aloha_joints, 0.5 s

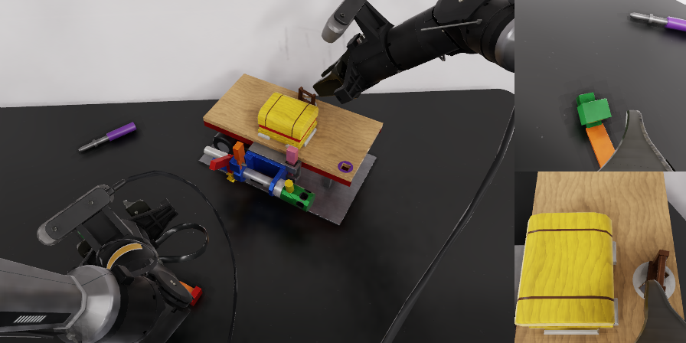R joints 12 124 -106 47 50 -70, 520 -76 144, 36 61 -71, 86 -51 0, 25. L joints -49 105 -35 -91 -60 16, 328 227 76, 76 44 -47, 58 -79 20, 45. Camera 14 19 567, 62 2 -78, -1 -100 -3
[-0.850, 1.833, -0.603, -1.583, -1.046, 0.286, 0.45, 0.204, 2.168, -1.845, 0.814, 0.878, -1.218, 0.25]

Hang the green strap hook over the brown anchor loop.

[-0.861, 1.894, -0.583, -1.637, -1.114, 0.297, 0.44, 0.204, 2.168, -1.845, 0.814, 0.878, -1.218, 0.26]
